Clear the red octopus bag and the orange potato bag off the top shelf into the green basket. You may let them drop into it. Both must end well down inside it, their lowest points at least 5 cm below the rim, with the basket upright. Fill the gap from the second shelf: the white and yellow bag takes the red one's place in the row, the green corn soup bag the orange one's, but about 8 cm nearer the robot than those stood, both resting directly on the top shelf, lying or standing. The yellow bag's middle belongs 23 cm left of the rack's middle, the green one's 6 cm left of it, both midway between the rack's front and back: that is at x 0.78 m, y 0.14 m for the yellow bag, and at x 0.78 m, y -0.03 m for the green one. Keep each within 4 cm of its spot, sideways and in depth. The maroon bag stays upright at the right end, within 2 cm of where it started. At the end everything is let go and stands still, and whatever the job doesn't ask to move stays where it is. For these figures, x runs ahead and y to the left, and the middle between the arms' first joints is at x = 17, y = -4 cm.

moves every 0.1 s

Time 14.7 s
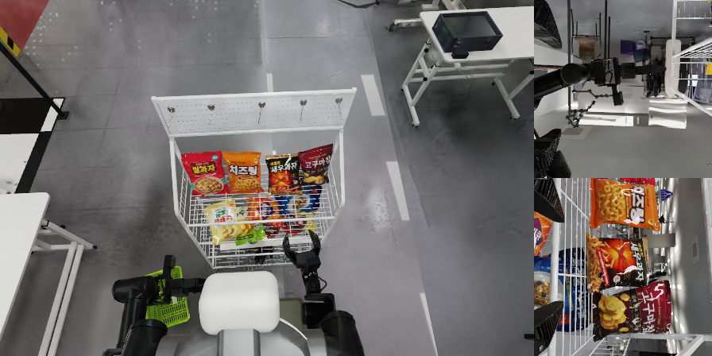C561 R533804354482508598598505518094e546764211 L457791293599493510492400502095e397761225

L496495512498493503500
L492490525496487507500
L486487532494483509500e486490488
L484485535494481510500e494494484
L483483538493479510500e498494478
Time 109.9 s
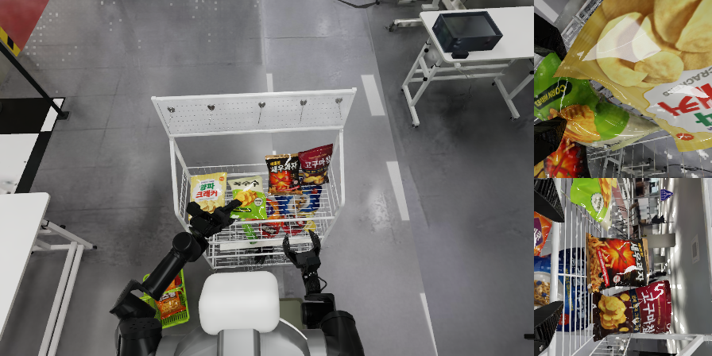C561 R533804354482508598598505518094e546764211 L472812376547570554537429559065e399756265

hold
hold
hold
L500501500499500500517
L500502500499500500517
L498499498500500500525
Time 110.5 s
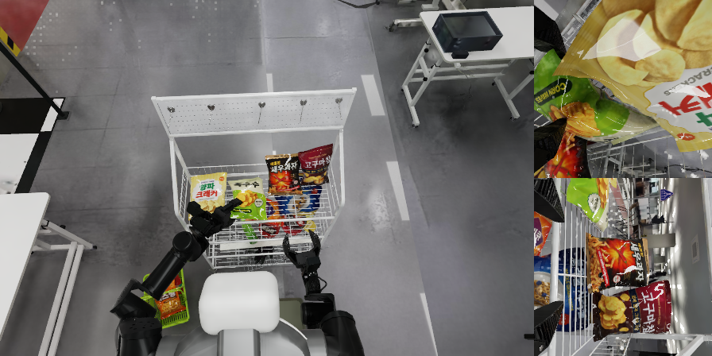C561 R533804354482508598598505518094e546764211 L473812376547570554537429560078e399756265

L496496495500500501518
L489487490500500501512
L484480488500500500506
L479477484
L476476480
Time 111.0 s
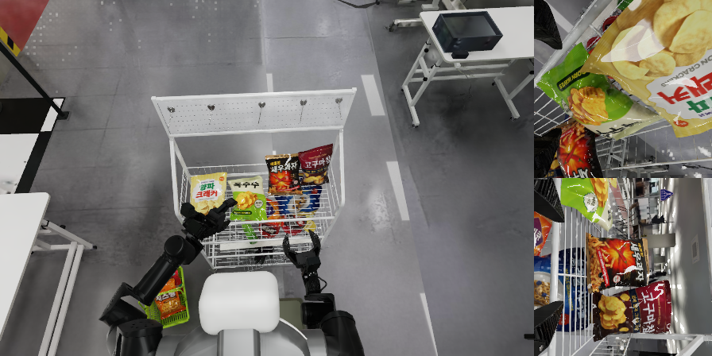C561 R533804354482508598598505518094e546764211 L468802370548569554537428559094e392754260

L470476473
L465476467
L468483471
L476489478e482490478
L482492483e488493483
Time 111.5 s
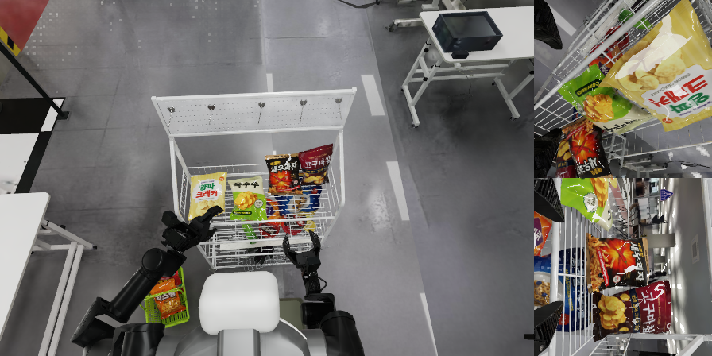C561 R533804354482508598598505518094e546764211 L456791357548569554537428559094e379748247

L486493486
L488495489
L491497493
L492498494
L493498494
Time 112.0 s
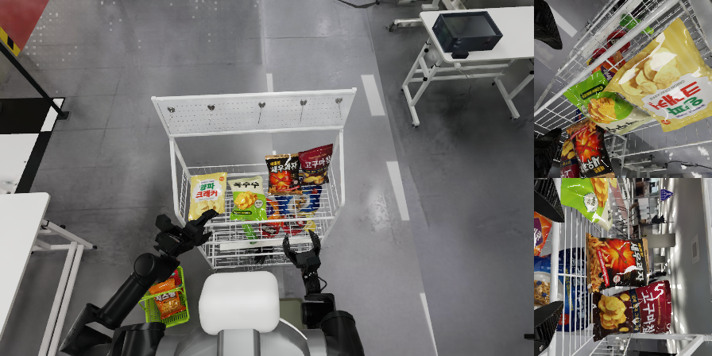C561 R533804354482508598598505518094e546764211 L452788353548569554537428559094e375745243

L493498495
L493498495
L493497496
L493498495
L495499496
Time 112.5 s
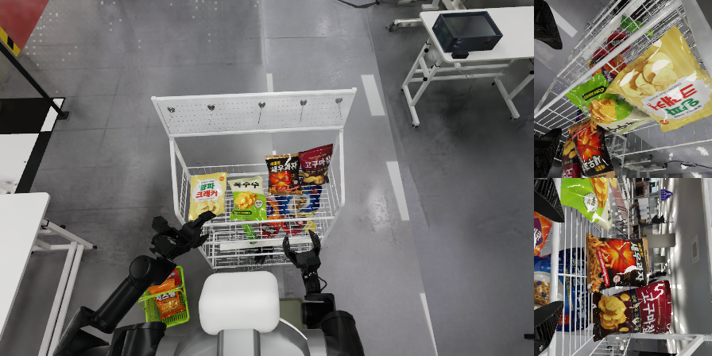C561 R533804354482508598598505518094e546764211 L450787350548569554537428559094e373743241

L496500498
L498500500
L498501500
L498501500
L498501500
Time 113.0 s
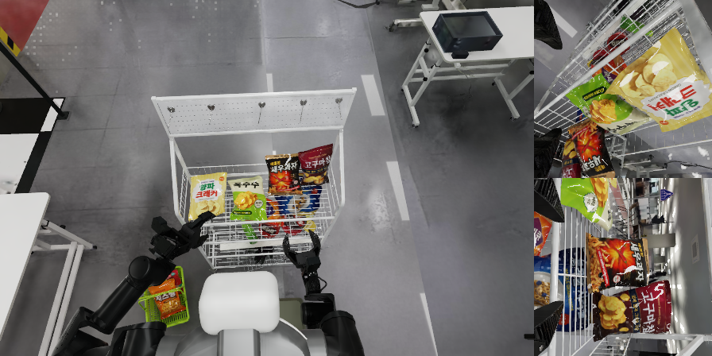C561 R533804354482508598598505518094e546764211 L450787350548569554537429559094e373743240

L498501500
L498501500
L498501500
hold
hold
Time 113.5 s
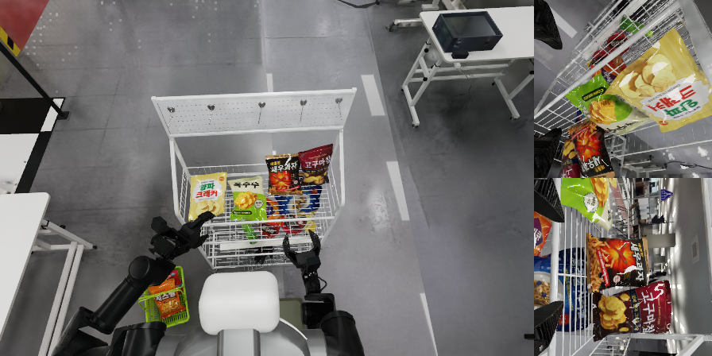C561 R533804354482508598598505518094e546764211 L450787350548570554538429559094e373743240

hold
hold
hold
hold
hold
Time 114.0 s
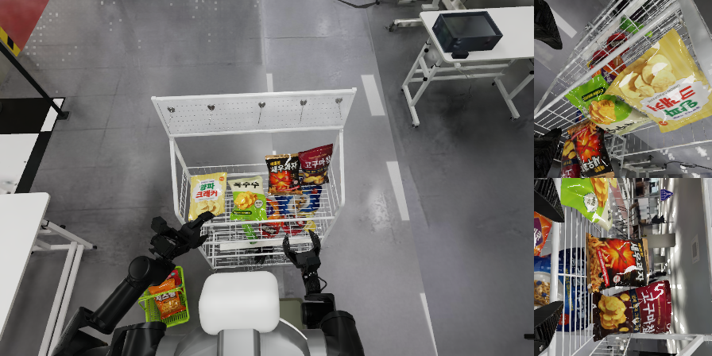C561 R533804354482508598598505518094e546764211 L449787350548570554538429559094e373743240

done
